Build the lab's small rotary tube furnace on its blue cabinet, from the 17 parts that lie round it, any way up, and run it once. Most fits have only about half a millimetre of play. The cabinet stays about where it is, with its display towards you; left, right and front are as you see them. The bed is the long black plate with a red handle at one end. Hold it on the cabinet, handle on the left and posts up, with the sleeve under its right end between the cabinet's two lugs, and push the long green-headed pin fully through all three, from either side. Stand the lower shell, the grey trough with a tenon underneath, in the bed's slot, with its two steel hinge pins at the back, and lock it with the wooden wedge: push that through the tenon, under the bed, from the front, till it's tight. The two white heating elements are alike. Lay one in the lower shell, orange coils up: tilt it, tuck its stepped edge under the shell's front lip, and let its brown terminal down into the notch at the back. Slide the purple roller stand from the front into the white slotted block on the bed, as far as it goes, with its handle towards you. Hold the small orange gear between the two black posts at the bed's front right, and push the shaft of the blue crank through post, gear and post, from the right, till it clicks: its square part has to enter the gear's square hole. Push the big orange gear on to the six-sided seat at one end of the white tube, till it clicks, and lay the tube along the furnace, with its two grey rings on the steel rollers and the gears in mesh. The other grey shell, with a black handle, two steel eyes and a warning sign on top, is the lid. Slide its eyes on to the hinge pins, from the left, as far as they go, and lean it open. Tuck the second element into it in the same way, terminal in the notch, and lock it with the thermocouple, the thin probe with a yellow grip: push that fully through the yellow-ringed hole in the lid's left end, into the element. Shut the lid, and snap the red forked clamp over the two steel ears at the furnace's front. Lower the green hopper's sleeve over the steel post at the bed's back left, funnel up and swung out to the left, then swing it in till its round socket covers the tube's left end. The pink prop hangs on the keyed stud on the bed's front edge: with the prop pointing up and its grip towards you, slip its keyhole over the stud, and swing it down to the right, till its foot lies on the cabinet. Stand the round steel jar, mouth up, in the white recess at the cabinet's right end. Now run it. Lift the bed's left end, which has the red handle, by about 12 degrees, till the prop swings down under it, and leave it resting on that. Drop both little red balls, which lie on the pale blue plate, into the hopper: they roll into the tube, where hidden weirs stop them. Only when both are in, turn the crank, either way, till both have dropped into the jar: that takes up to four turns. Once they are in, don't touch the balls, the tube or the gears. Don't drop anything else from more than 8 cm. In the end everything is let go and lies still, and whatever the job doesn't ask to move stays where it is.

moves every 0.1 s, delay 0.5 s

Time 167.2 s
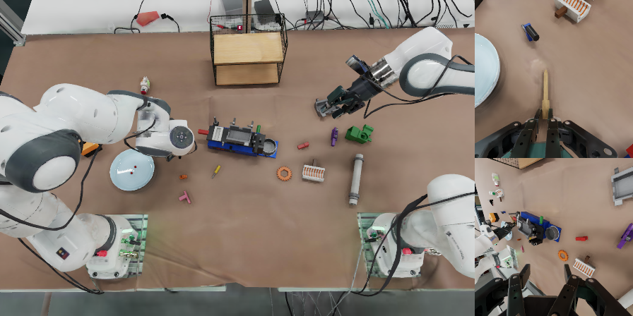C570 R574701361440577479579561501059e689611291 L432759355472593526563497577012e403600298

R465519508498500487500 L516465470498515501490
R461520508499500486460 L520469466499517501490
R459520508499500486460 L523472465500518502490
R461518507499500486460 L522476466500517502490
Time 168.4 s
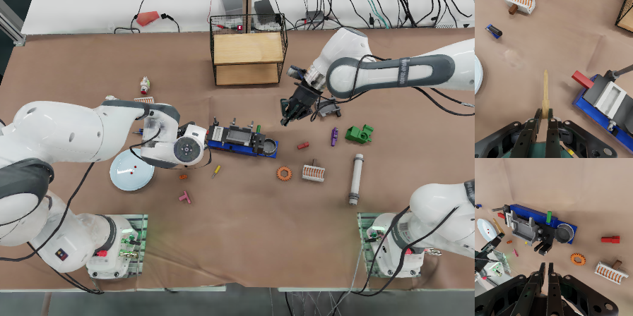C570 R537713358460585467591542498003e653608316 L454745344487593533588495547012e398594285

R460524505496498490500 L534493479504519502490
R458529505495499490500e451543527 L536498479504519503490
R458533506495499489500 L537503480504519503490
R462533506496499490500 L536506481504518503490
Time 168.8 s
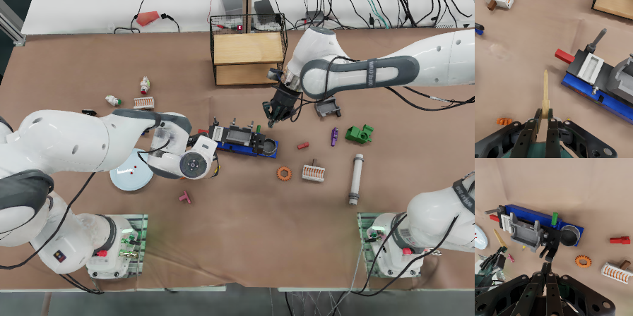C570 R526716359471589465595530499000e638611321 L463744335492593536595496531012e400594283

R471533506497499491500 L537509485505517503490
R481531506498499492500 L536511488505516503490
R490528508498499493500 L533510491505514503490
R496521508499500494500 L526508494505510503490
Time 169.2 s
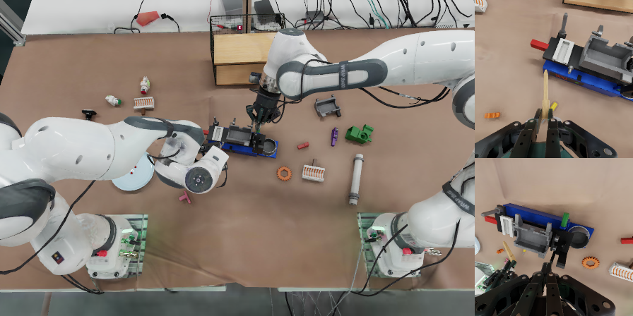C570 R514721358481590462598521500000e626619327 L473743329499592540599495513012e402595282

R498518508500500496500 L520505501505508503490
R500517506501500497500 L515502507505507502490
R501516504501499497500 L513500510505507502490
R501515503501499497500 L510498510505506501490
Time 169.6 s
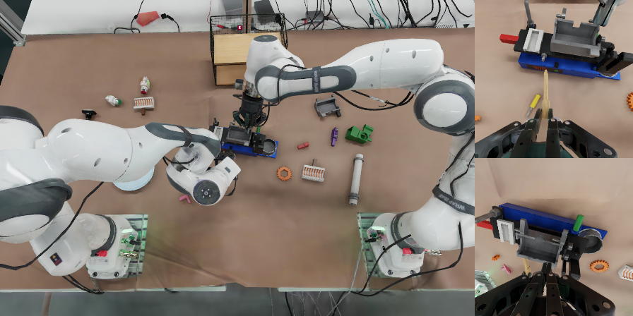C570 R505729358488590459599514501000e614629331 L483746324506590542600496494012e408597284

R500513503501499497500 L507497511504504501490
R500510504 L504495512503502501490
R500508504 L503494512503501501490
R500507504 L503494513503502501490
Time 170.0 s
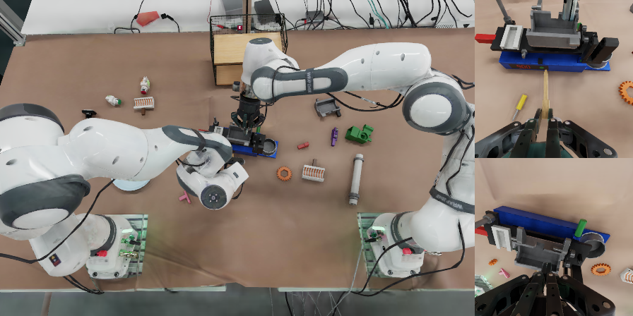C570 R505733359489590457599512500000e612633332 L490750323508590544599498485012e414601287

R501507503 L502494510503502501490
R501507503502499498500 L501494507502502501490
R500507502 L501495504
R500505501 L501494503
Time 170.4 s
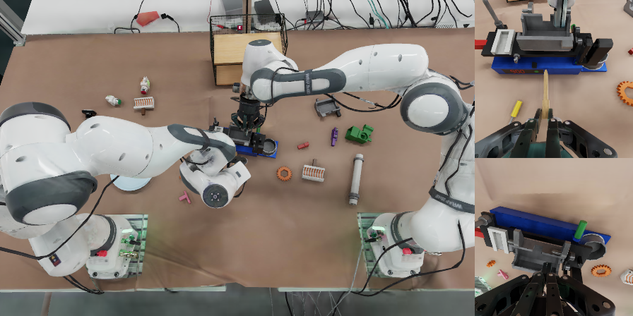C570 R505735359490590457599511500000e611634333 L492751326510589545598499481012e415602289

R500503501 L501494503
L501494503
L500494502
L499495502
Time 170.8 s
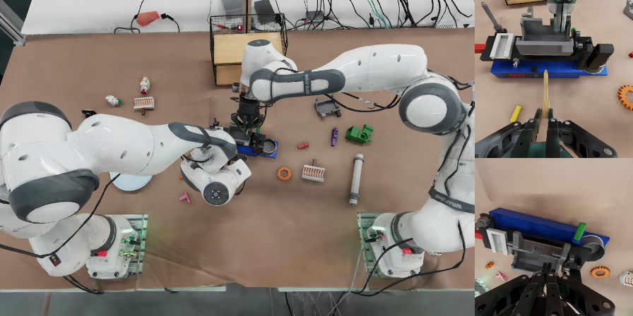C570 R505736359491590458599510501000e611635333 L492751328510588546598499481012e416602289

L498496501
L498496501
L498496500
L499496500
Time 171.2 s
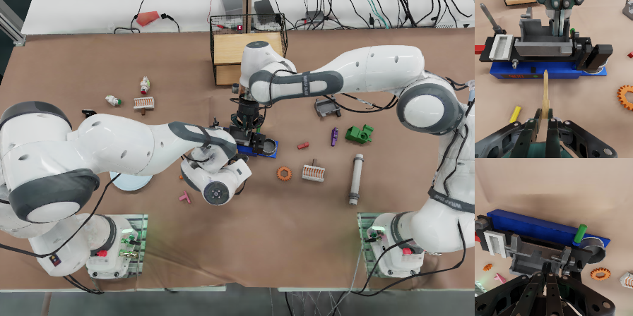C570 R505737360492590458600510501000e610636333 L492750328510588546598499480012e416602289

L499496499
L499497499
L498498498
L498499498
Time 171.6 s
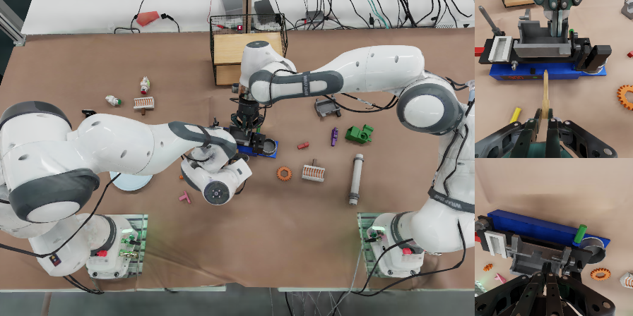C570 R505737360492590458600510501000e610636333 L492750329510588546598500479012e416602289

L497500498
L497501498
L497501498
L497501499
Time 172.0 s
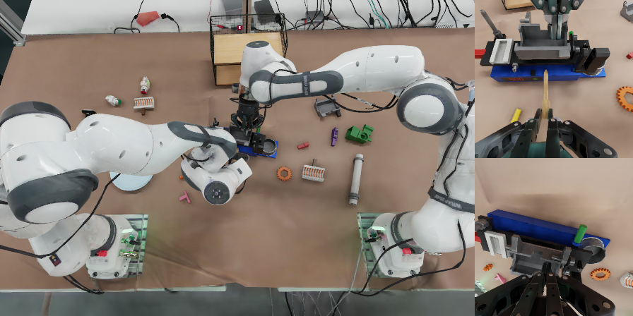C570 R505737360492590458600510501000e610636333 L493749329510588547598500479012e415602289

L498500499
hold
hold
hold
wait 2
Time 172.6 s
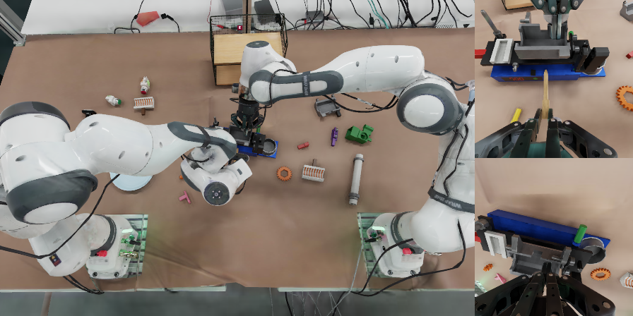C570 R505737360492590458600510501000e610636333 L492749329510588547598500479012e415602289

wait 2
R500501499 L501501504
R500503500 L502500508499500501490
R499504500 L503500512
R499506501 L504500515
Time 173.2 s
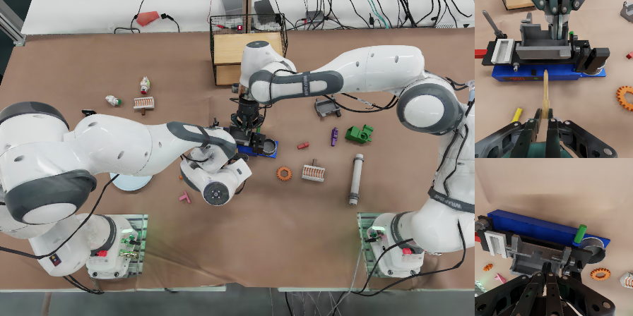C570 R505737360492590458600510501000e610636333 L492749329510588547598500480012e415602289

R499507501 L507500517498501500490
R499508501 L510500516
R498507501 L511500512
R498508502 L512502510
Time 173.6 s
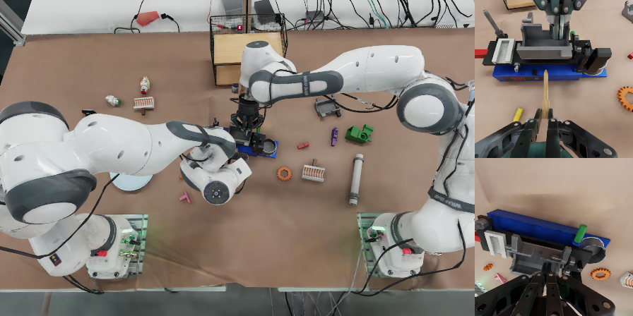C570 R505737360492590458600510501000e610636333 L492749329509588546598500480012e415602289

R498509503 L513502510
R498510503 L513502509
R497511503 L513502508
R497511503 L513502508
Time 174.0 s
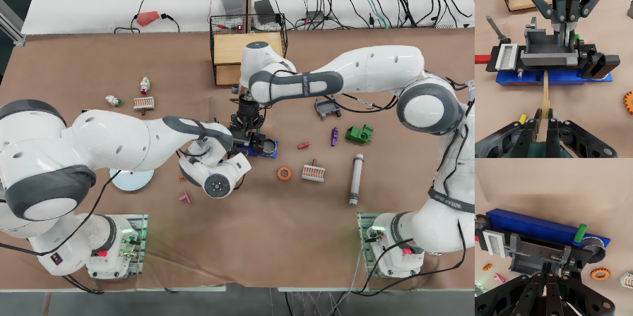C570 R505738359492590458600509501000e610636333 L491748333507589546598502480012e414602290

R496511503 L513502507
R495512503 L513503507
R495512503 L511502506
R495513503 L507502504
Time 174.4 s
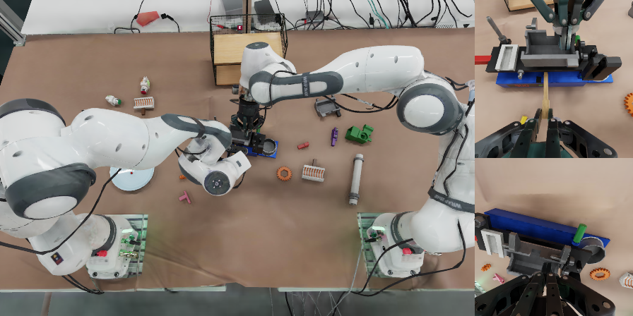C570 R505738359492590458600509502000e610636333 L490748334507589545598502480012e414602291

R494513503 L503502501
R494513503 L499502498
R493512502 L497502497
R493511502 L497502497
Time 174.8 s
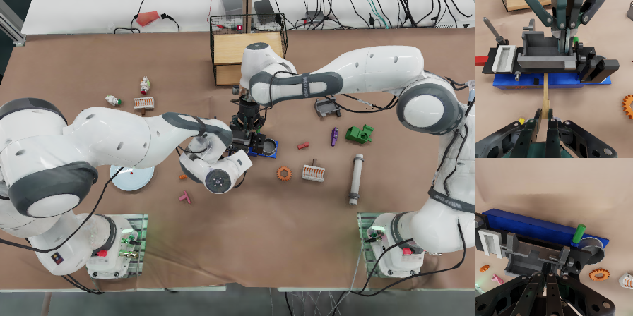C570 R506739359493591458600509502000e610636333 L493748335508589545598501480012e414602291

R493510503 L496502497
R494510503 L496502497
R494510503 L496502497
R494509503 L496502497
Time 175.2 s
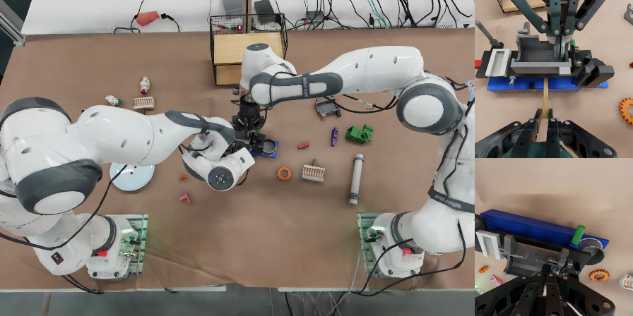C570 R506739359493591458600508502000e610636333 L495748337509589545598500480012e415603292

R495507502 L496501498
R496504502 L497500498
R496504502
R497504502
R498504501
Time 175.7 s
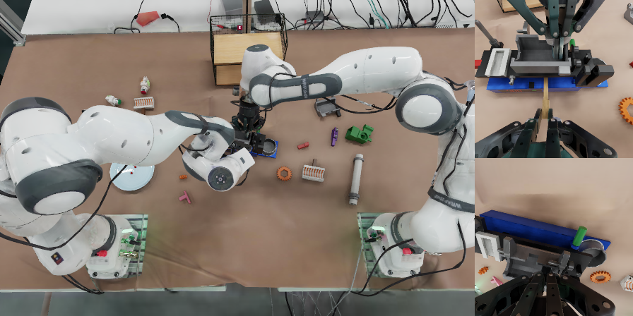C570 R505741359492591459600509501000e610636333 L495749336509589545598500479012e416603292

R499504500
R500504500
R500504500
R500504500
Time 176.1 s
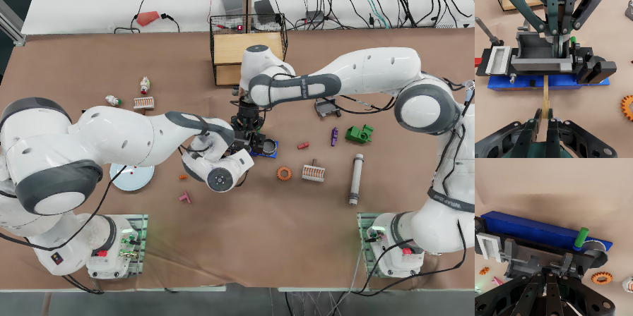C570 R505741360492591459600509501000e610637334 L494749336509589544598501479012e416603292

R500504500
R501504500
R501504500
R501504500
R501504500
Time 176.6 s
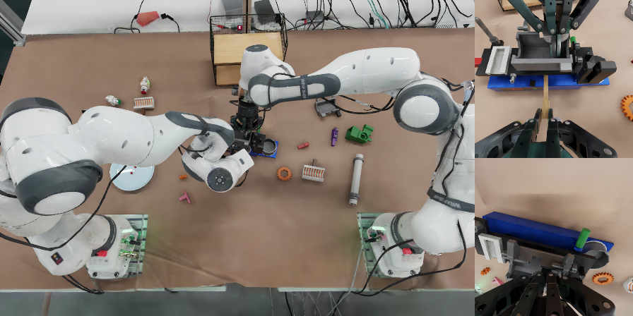C570 R504741360492591459600510501000e609637334 L494749336509589544598501479012e416603292

R501504500
R501504500
R501504500
R501504500
R501504500
R501504500
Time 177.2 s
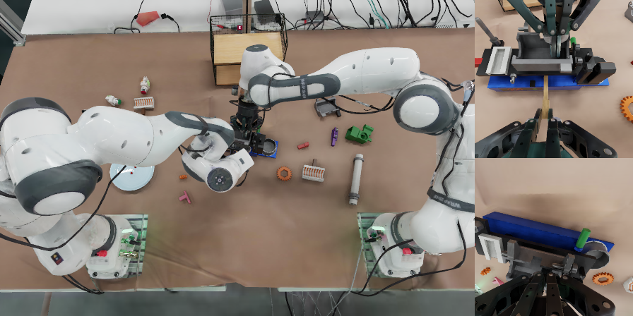C570 R504741360491591459600510501000e609638334 L494749336509589544598500479012e415603292

R501504500
R501504500 L500500502
R501504500 L499500504500501500490
R501504500 L500500505
R501504500 L500500505
R501504500 L500500504
R501504500 L501500504
R501504500 L501500504
R501504500 L502500505
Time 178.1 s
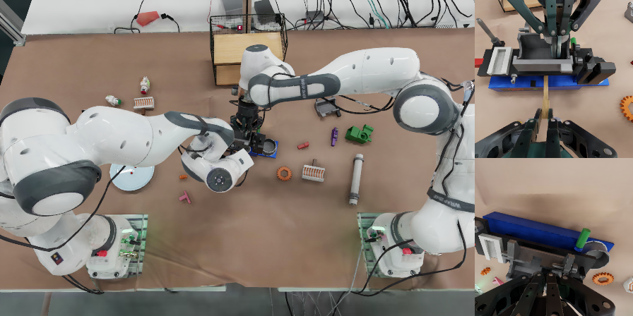C570 R504741360491591459600510501000e609638334 L494749336509589545598500479012e415603292

R501504500 L502500505
R501504500 L502500505
R501504500 L503500505
R501504500 L503500505
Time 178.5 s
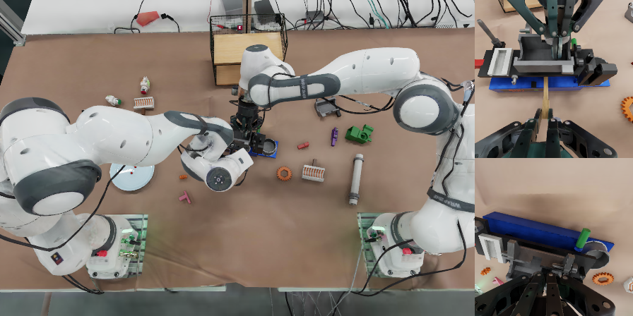C570 R504741360491591459600510501000e609638334 L493749336509589545598500479012e415603292

R501504500 L502500505
R501504500 L502500504
R501504500 L502502504
R501504500 L502504503
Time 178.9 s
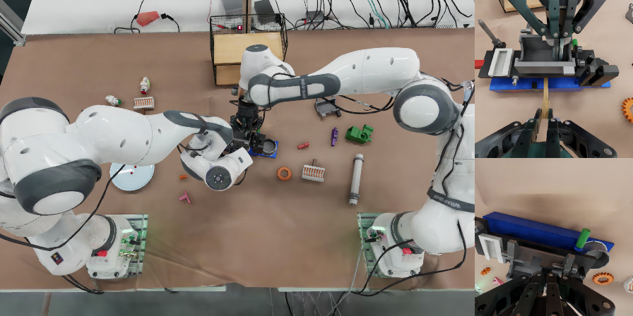C570 R504741360491591459600510501000e609638334 L493749337509589545598500479012e415603292

R501504500 L504504503
R501504500 L506504502
R501504500 L507503501
R501504500 L508502501
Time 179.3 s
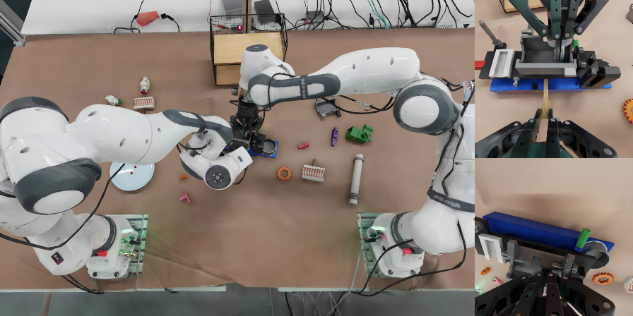C570 R504741360491591459600510501000e609638334 L493749338509589545598500480012e415603292

R501504500 L508501502
R501504500 L508499502
R501504500 L507498502
R501504500 L506497503
R501504500 L504497503
R501504500 L502498504
R501504500 L502500504
R501504500 L503501504
R501504499 L504501504
R501504499 L505501504
R501504499 L505501505
R501504499 L505501506
R501504499 L505501508
R501504499 L506501509
R501504499 L506501509
R501504499 L506501509
R501504499 L505501508
R501504499 L505501508
R501504499 L505501508
R501504499 L506501508
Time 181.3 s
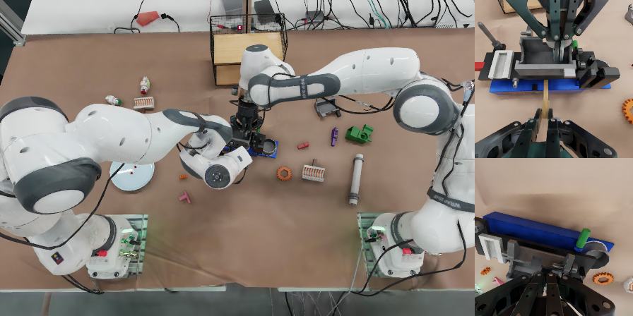C570 R504741360491591459600510501000e609638334 L493748338510589545598500479012e415603293

R501504499 L506501508
R501504499 L506501508
R501504499 L506501508
R501504499 L506501508
R501504499 L506501508
R501504499 L506501508
R501504499 L506501508
R501504499 L505501507
R501504499 L505501505
R501504499 L505501504
R501504499 L505501502501500501490
R501504499 L504501501
R501504499 L504501499
R501504499 L504501498
R501504499 L504501496
R501504499 L504501496
R501504499 L504501496
R501504499 L503502496
R501504499 L503502496
R501504499 L503502496
R501504499 L503502496
R501504499 L503501497
R501504499 L502501498
R501504499
R501504499
R501504499
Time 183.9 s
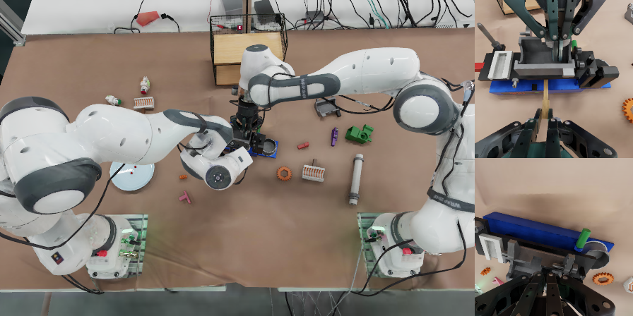C570 R504741360491591459600510501000e609638334 L493748338509589545598501478012e415603293

R501504499
R501504499
R501504499
R501504499
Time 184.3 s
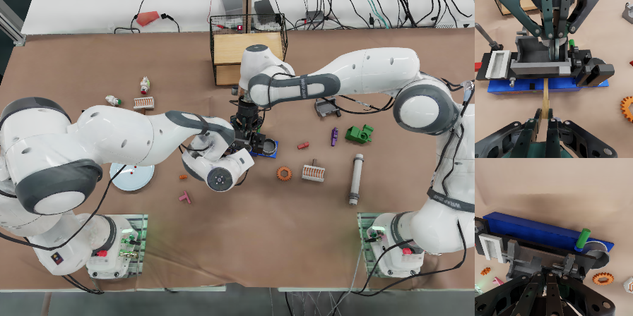C570 R504741360491591459600510501000e609638334 L494749337509589546597501477012e415603292

R501504499
R501504499
R501504499 L498501501
R501504499 L498501501
R501504499 L498501501
R501504499 L498501502
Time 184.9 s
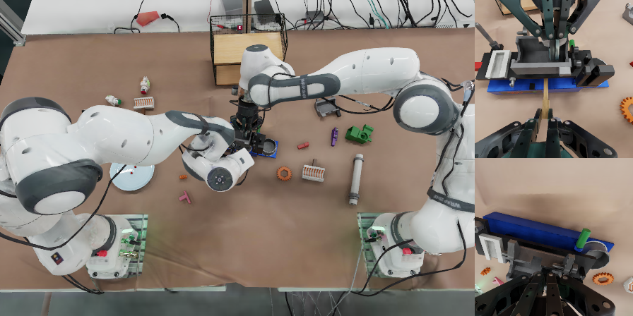C570 R504741360491591459600510501000e609638334 L494749337509589546598501478012e416603292

R501504499 L498501502
R501504499 L498501502
R501504499 L498501502
R501504499 L498501502
R501504499 L499500502
R501504499 L500500502
R501504499
R501504499
R501504499 L502500501
R501504499 L502500502
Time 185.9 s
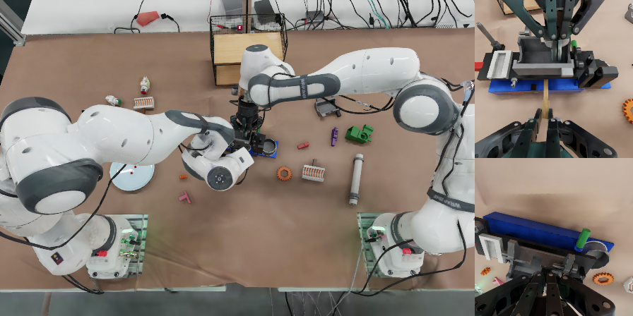C570 R504741360491591459600510501000e609638334 L494749338509589546598501479012e416603293

R501504499 L502500502
R501504499 L502500503
R501504499 L502500503
R501504499 L502500503
R501504499 L502500504
R501504499 L502501504
R501504499 L503501504
R501504499 L502501504
R501504499 L502501504
R501504499 L502500503
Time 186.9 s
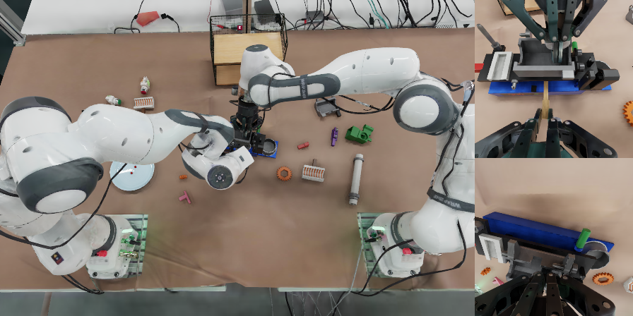C570 R504741360491591459600510501000e609638334 L494749339509588546598501479012e416604293

R501504499 L501500502
R501504499
R501504499
R501504499
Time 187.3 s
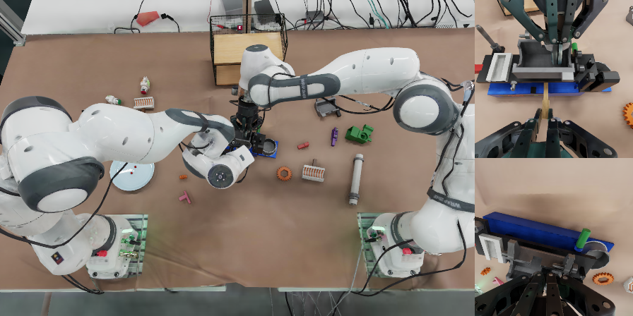C570 R504741360491591459600510501000e609638334 L494749340509588546598501480012e416604293

R501504499
R501504499
R501504499
R501504499
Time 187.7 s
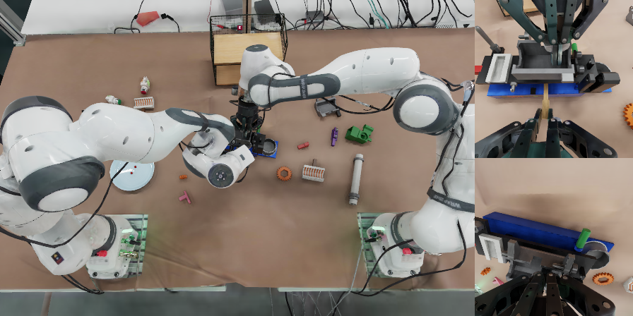C570 R504741360491591459600510501000e609638334 L494749340509588546598501479012e416604294

R501504499
R501504499
R501504499
R501504499
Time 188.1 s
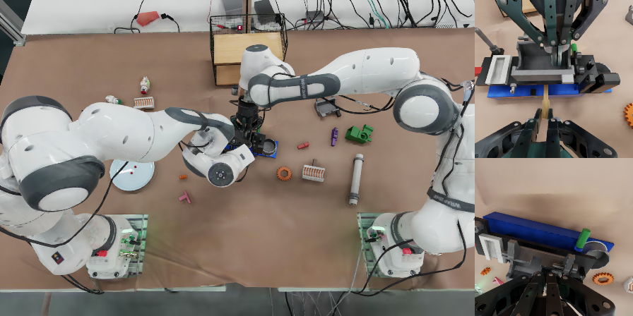C570 R504741360491591459600510501000e609638334 L494749340509589546598501478012e416604294

R501504499
R501504499 L500499499
R501504499 L500499500
R501504499 L500499501
R501504499 L500499502
R501504499 L500499504
R501504499 L501499505
R501504499 L501499507
R501504499 L501499507
R501504499 L501500507
R501504499 L501500507
R501504499 L501500507
R501504499 L501500507
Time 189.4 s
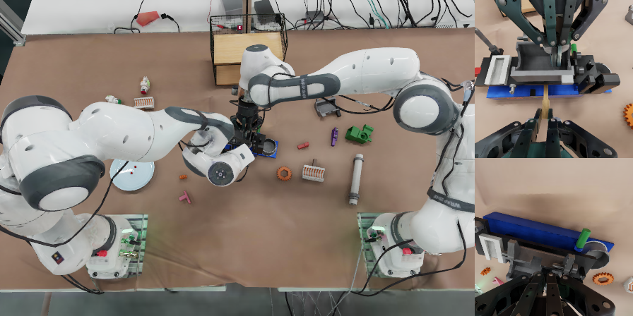C570 R504741360491591459600510501000e609638334 L495749341509589545598501478012e416604294

R501504499 L501500507
R501504499 L501499508
R501504499 L502499508
R501504499 L502499508
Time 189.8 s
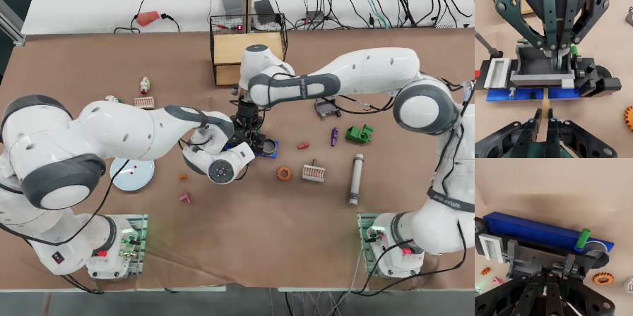C570 R504741360491591459600510501000e609638334 L495748342509589545598501478012e416604294

R501504499 L502499508
R501504499 L502499508
R501504499 L501499508
R501504499 L501499508
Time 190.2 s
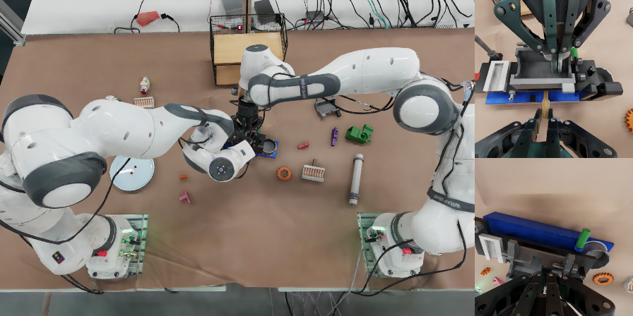C570 R504741360491591459600510501000e609638334 L495748344509589545598501478012e416605295

R501504499 L501499509
R501504499 L502499510
R501504499 L502499511
R501504499 L502499511
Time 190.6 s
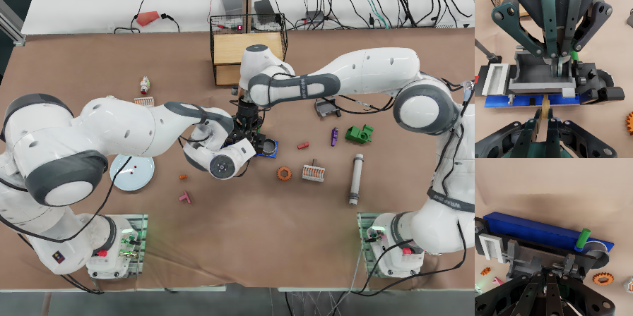C570 R504741360491591459600510501000e609638334 L496748345509589545598501478012e416605296

R501504499 L502499511
R501504499 L502499511
R501504499 L502499511
R501504499 L502499511
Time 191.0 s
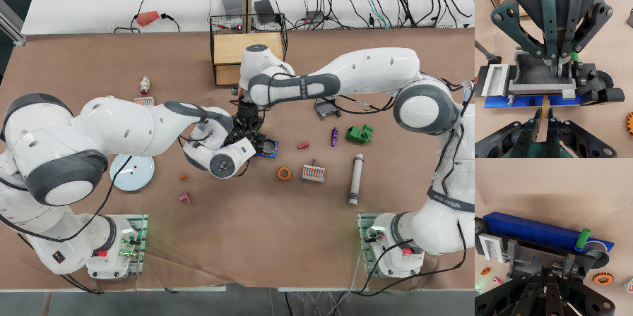C570 R504741360491591459600510501000e609638334 L496748346509589545598501478012e416605296

R501504499 L502499511
R501504499 L502499511
R501504499 L502499511
R501504499 L502499511
R501504499 L502499511
R501504499 L502499511
R501504499 L502499511
R501504499 L502499511
R501504499 L501499508
R501504499 L501500505
R501504499 L500500502500500500490
R501504499 L500500501
R501504499 L500500501500500500521
R501504499 L500500501500500500521
R501504499 L500500501500500500521
R501504499 L500500500500500500511
R501504499 L499501498
R501504499 L499501497
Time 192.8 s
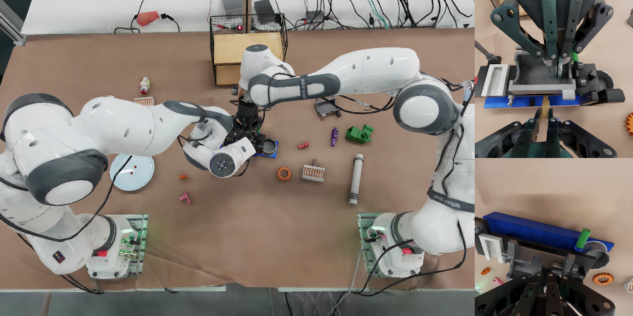C570 R504741360491591459600510501000e609638334 L496748346509589544598501478012e416605296

R501504499 L499501497
R501504499 L500500497
R501504499 L500500497
R501504499 L500499497
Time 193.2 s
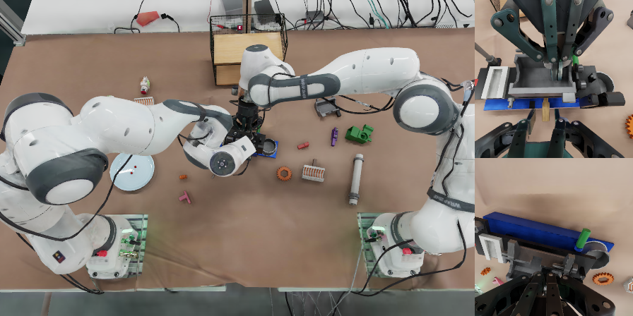C570 R504741360491591459600510501000e609638334 L496748347509589544598501478033e416605296

R501504499 L500499498
R501504499 L499499498
R501504499
R501504499
R501504499
R501504499
R501504499
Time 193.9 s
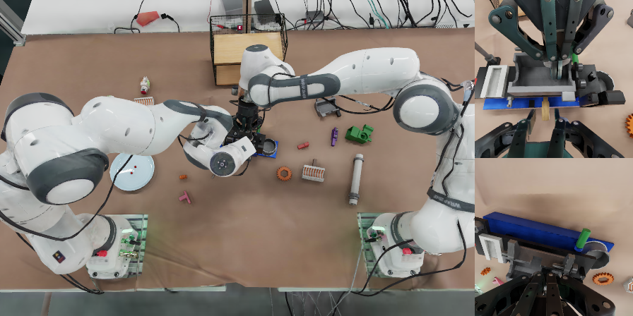C570 R504741360491591459600510501000e609638334 L496748346509589544598500478033e416605296

R501504499
R501504499
R501504499
R501504499
R501504499
R501504499
R501504499
R501494499 L499489495
R501484499 L498479490
R506470499500501502500 L486469490500499500500
R511455499501501505500 L473461493499498501500
R524450498501501507500 L458465504499497501500
R539449496502501508500 L449473513498497501500
R551454492502500508500 L446482518498497501500
R548466488501500506500 L458490514497498501500
R551472485502500505500 L461495514497498500517
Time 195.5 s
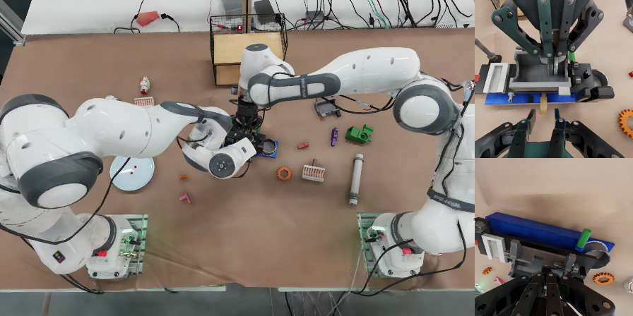C570 R503740361490591459599511500000e610637334 L496745343510590543598499479033e413603294

R551475483502500506500 L462496515497498500517
R553475483503500507500 L459496518497498499516
R548479484502500504500e534453464 L467496516
R552480485503500504540e532453459 L465495518498499499500
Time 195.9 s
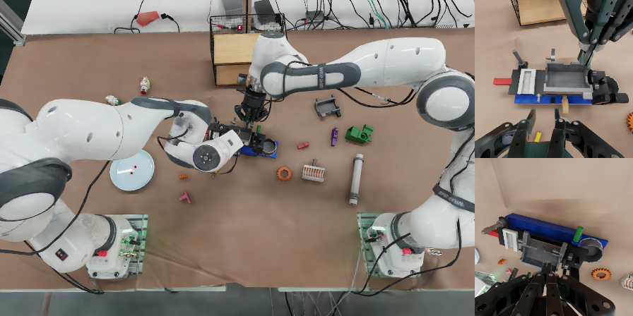C570 R508728364481590461598520499000e620630333 L483737347508590543599500483033e404597289

R552481485503500504540 L463494518498499500500
R555479485504501505540 L459494520497498500500
R549484485503501503540 L467494517
R552487485504501503534 L465495518498499499500
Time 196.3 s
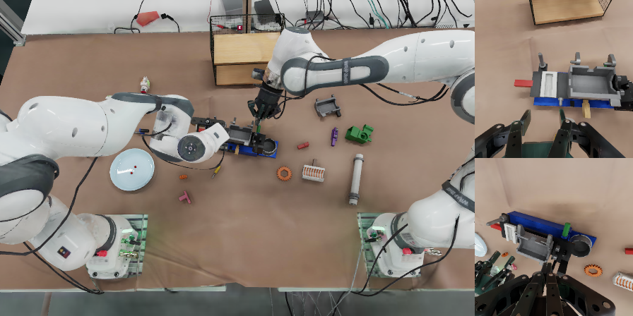C570 R517722364472589463596529498000e632621330 L472737351506591541599500486049e399595288

R552489485504501503521 L464495519498499499500
R555489485504502504508 L459496521498498499500
R549494486503502501500 L466496517
R551497486503502501500 L465496518499498499500
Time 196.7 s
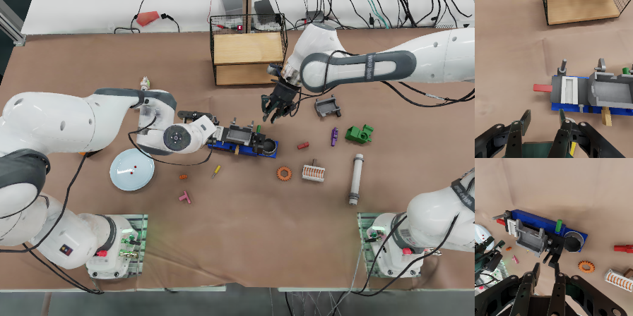C570 R527716364465587465593537499032e642613323 L461737356504592539599500489049e395594287

R550499486504502501500 L464496519498498499500
R552498486504502503500e517475449 L460496521
R546503486503502501500 L467496518
R547507486502502500500 L465497519499499499500
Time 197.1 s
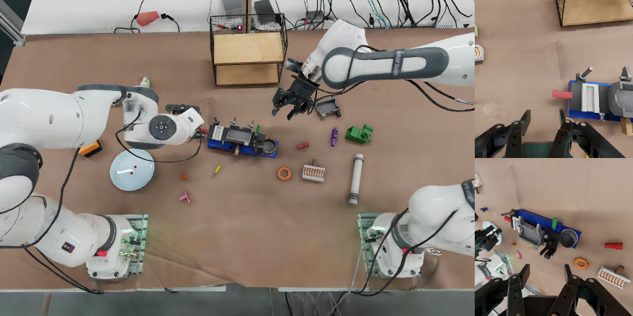C570 R538709364457584468589545499060e652607315 L450737362503593537600500491049e392593287

R547508485502502501500 L464497519498498499500
R547506485502502502500 L459497522498498500500
R538507484 L466497519
R531507483500501503500 L465498520499499499500
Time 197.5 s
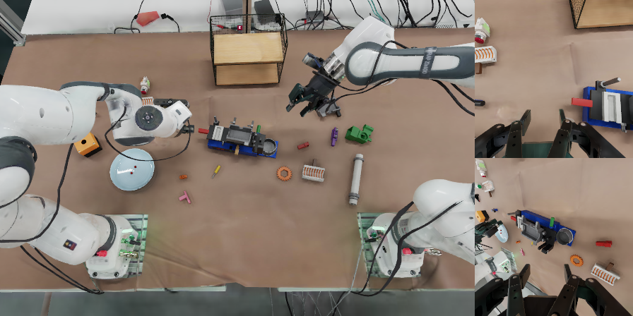C570 R549703364450582472585552500059e661603306 L440737367503594535600499494049e389593288

R525506481499500504500 L464499520499498499500
R524505480499500505500 L459500522
R520507481498500504500 L466500519499499500500
R518508481498499504500 L465502521499499500500
